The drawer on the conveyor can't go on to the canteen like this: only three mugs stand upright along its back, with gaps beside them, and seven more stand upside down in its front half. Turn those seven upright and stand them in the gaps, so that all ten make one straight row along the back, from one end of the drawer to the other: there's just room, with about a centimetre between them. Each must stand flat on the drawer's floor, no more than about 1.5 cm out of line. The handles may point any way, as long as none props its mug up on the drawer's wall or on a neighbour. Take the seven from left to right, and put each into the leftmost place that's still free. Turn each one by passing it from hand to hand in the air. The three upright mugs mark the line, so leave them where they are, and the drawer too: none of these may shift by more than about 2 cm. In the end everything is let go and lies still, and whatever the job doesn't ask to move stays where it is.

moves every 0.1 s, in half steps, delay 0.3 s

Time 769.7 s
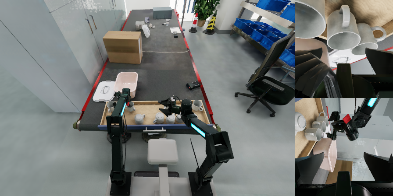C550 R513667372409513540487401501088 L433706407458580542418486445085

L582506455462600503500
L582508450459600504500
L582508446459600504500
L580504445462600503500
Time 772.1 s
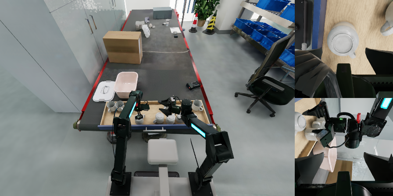C550 R513667372409513540487401501088 L473709380500600500480500598085

L500534500
L500544504
L500548504
L501546507
L500542504
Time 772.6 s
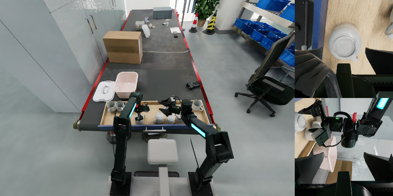C550 R513667372409513540487401501088 L472714379499600499480501598085

L500536504
L500524504
L500516504
L501508503
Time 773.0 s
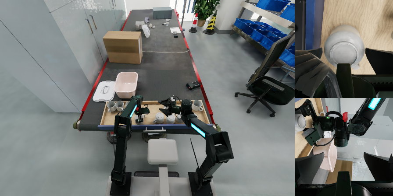C550 R513667372409513540487401501088 L473722379500600500480500598085

L500506500
L500504500500498500460
L500504500500498500460
L500504500500500500460
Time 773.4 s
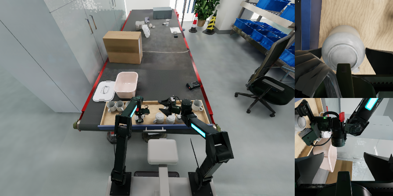C550 R513667372409513540487401501088 L473724379500600500480500598085

L500504500500500500460
L500504500500500500460
hold
hold
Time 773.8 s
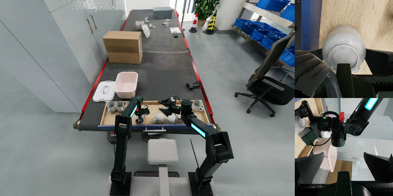C550 R513667372409513540487401501088 L473724379500600500480500598074

L500490500
L498476499
R498500499 L503436499502496496490
R497500501 L504400500504494491490
R497500503 L515368500515480474490
R495500502 L523358497522470459490
R493498501 L535374500529458443490
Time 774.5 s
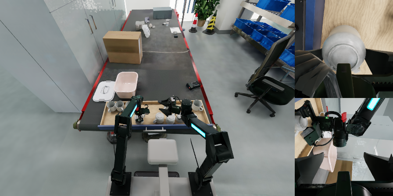C550 R513667372409513540487401501088 L473720379501600499479501598074

R492496503 L541398500533452433490
R494496504 L547420507539448428490
R494494504 L550424515542446427490
R494494504 L550422521545446426490
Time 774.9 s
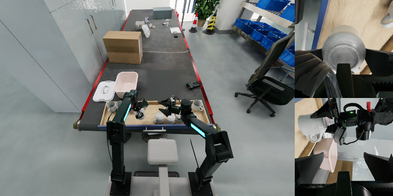C550 R512667372409513540487401502088 L477698377525596514459497591074

R492496503 L547416522547446424490
R494498504 L544410523549444425490
R494496504 L544402523550446423490
R494494504 L541398522550444423490
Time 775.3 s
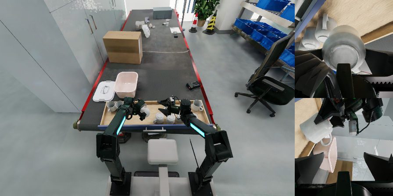C550 R512667373409513540487401502088 L484691375550573546429505570074

R492494503 L533396520552440424490
R494496504 L527396518550444428490
R494496504 L520396515549446432490
R497496503 L509412510538460447490
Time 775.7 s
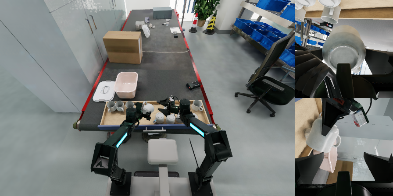C550 R511668373409513540486401502088 L493684375552538577415526545074

R495494502 L494426508529470462490
R497494503 L489442506520482478490
R497494503 L490456504516490487490
R497496501 L492464503512494492490
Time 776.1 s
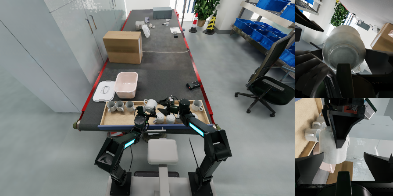C550 R510668373409513540486401502088 L499675376537507593417547530074

L493464501511496494490
L493462501510496496490
L493464501510496496490
L495470502510496496490
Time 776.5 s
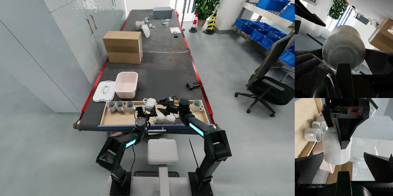C550 R510667373409513540487401502088 L498673377533502594418550528074

L497478503508496497490
L499486502
L499494502
hold
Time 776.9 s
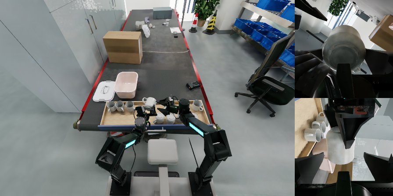C550 R510667374409513540487401502088 L497670377531498595419551528074

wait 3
R494502504
R486502507
R469506513
R457510519501498498500
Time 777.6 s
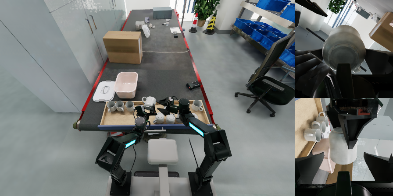C550 R509667374409513540487401501088 L497669377530497595418551528074

R455510520
R457510519
R465510516
R470508514
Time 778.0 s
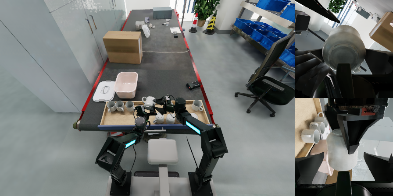C550 R502668377409513539486401500088 L497669377530497595418551528074

R483506510
R491506507
R496508505
R497506503
